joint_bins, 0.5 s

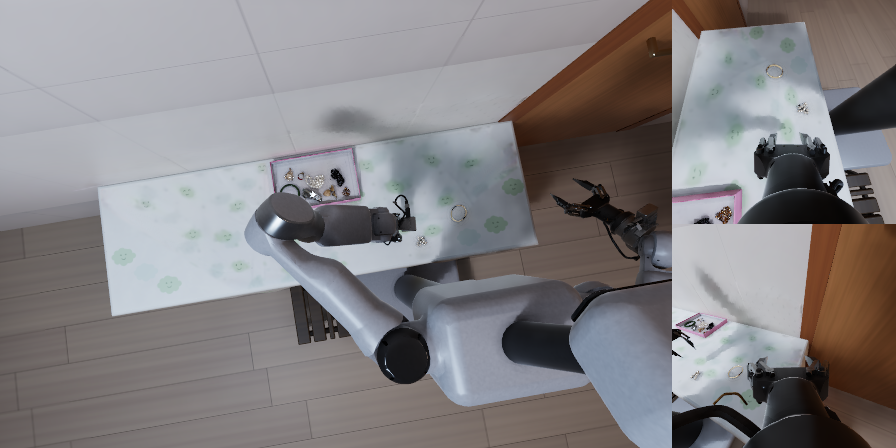R joints -120 58 82 114 31 -20 -51, 288 -438 231, 71 33 -62, 40 -92 -3, 88. L joints 151 54 -67 -117 -57 21 1, 253 56 64, -4 -38 -93, -99 10 0, 53. Camera 212 297 1284, 8 -2 -100, -17 -99 0

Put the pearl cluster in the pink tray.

128 128 128 128 128 128 128 255 129 146 129 125 121 127 119 157
